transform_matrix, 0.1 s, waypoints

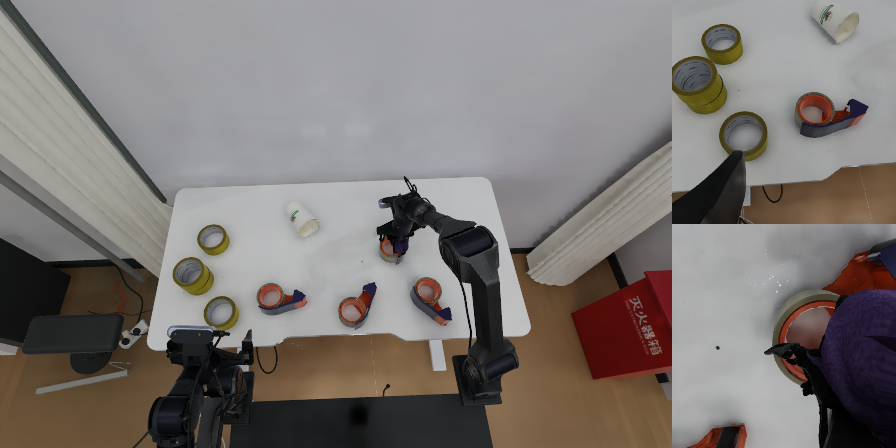R 407 -172 130, 6 -1 -100, 9 -100 2, 24. L 85 292 356, 72 -8 -68, -8 -100 2, 124. Camera -100 35 1180, 47 -1 -88, -6 -100 -2
right matrix: 0.994 0.089 0.055 0.407 0.090 -0.996 -0.013 -0.172 0.054 0.018 -0.998 0.130; gripper: 0.024
left matrix: 0.684 -0.083 0.725 0.085 -0.040 -0.996 -0.076 0.292 0.728 0.023 -0.685 0.356; gripper: 0.124

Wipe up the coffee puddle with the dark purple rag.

right matrix: 0.989 -0.128 0.069 0.423 -0.126 -0.992 -0.027 -0.271 0.072 0.018 -0.997 0.137; gripper: 0.012
